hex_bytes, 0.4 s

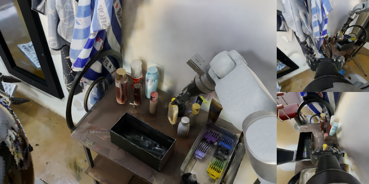R 135 782 634, -38 87 31, 63 0 78, 23. L -397 714 628, 68 59 43, 52 3 -85, 102. Camera 947, 0 75 66, 100 0 0

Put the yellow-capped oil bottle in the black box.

8806405F8620814B26ECC800800800800800800000
